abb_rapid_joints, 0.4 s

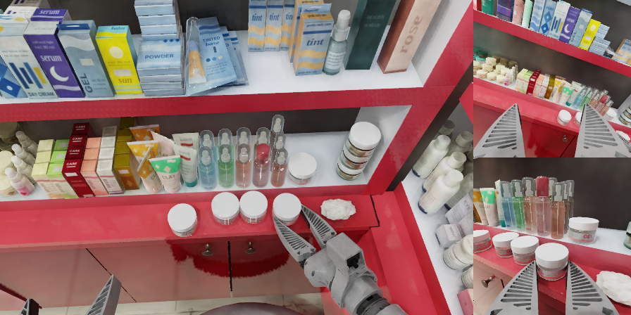R joints -87 -2 -1 -95 -6 -3 24, 569 -95 -29, 86 42 -30, 44 -90 0, 56. L joints 140 -17 -9 -167 -18 30 -11, 364 254 196, 94 -2 -34, 10 -94 32, 119. Camera 226 38 709, 57 -3 -82, -5 -100 0
T_ROB_R: MoveAbsJ [-87.4,-2.3,-0.8,-94.8,-5.7,-3.2,24.2], vmax, fine, tool0;
T_ROB_R: g_MoveTo 55.7;
T_ROB_L: MoveAbsJ [140.0,-16.7,-9.4,-166.7,-17.8,30.2,-11.3], vmax, fine, tool0;
T_ROB_L: g_MoveTo 118.6;

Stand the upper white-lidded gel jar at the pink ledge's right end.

T_ROB_R: MoveAbsJ [-87.4,-2.3,-0.9,-95.3,-5.7,-4.1,24.3], vmax, fine, tool0;
T_ROB_R: g_MoveTo 50.2;
